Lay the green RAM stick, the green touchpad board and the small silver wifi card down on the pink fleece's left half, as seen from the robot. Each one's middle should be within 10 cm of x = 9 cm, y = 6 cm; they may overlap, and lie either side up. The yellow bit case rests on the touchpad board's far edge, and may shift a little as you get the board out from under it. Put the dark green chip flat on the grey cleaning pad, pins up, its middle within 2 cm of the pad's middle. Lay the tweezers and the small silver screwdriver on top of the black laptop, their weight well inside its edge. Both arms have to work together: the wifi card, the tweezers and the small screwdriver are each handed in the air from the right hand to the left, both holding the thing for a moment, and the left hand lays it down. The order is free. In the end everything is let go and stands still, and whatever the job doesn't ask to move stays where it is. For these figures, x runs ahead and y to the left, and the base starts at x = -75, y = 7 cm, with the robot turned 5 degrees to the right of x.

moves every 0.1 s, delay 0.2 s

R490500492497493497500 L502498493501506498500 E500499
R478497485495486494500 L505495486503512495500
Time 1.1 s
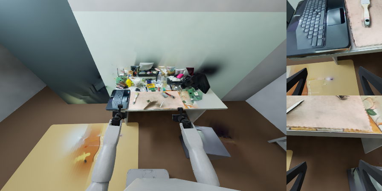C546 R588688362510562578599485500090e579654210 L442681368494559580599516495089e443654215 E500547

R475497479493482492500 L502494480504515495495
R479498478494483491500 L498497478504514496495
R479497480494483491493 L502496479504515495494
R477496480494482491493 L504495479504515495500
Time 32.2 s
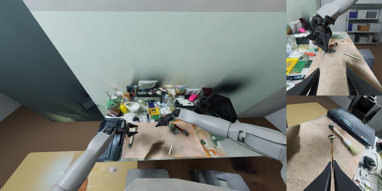C547 R522672319414535462450463579004e634605266 L488662310600500505505500400045e402639206 E500547

R493500486486512506496 L517497501
R493497489487512507496 L517497501
R493495491486512507496 L517497501
R492494491486513507496 L517497500
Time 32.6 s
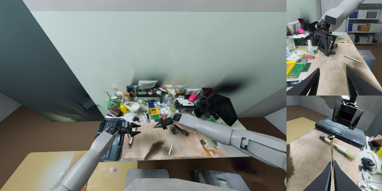C547 R518670316405518473470476592004e636609260 L494661310600500505505500400045e405641206 E500547

R492495490486513507496e506511477 L517497500
R494496489488511506496e505510478 L522498500
R495499489489510505496 L524499501
R496500490491507504496 L524498501
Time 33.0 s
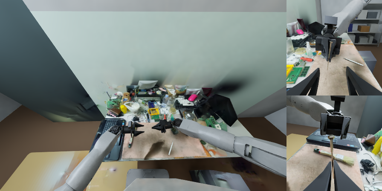C547 R514666314401504490490491599004e637612253 L500660310600501505505500400045e408642208 E500547

R499499495495504502496 L514498501
R501501498 L511499501
R502500500 L511500500
R503499502 L512500500
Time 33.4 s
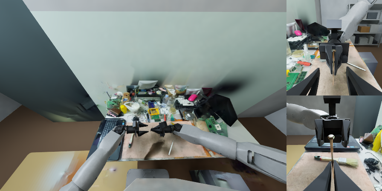C547 R512667310400499496496500600004e638614249 L508660311600500505505500400045e412644209 E500547

R502499501 L511500500
R502499501 L508500500
R502499501 L507500500
L507500501
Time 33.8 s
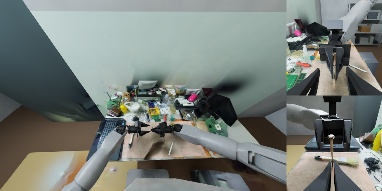C547 R513667311400500496496500600004e638614249 L511660311600500505505500400045e413645210 E500547

L509500500
L508500500
L504501500
L502501500
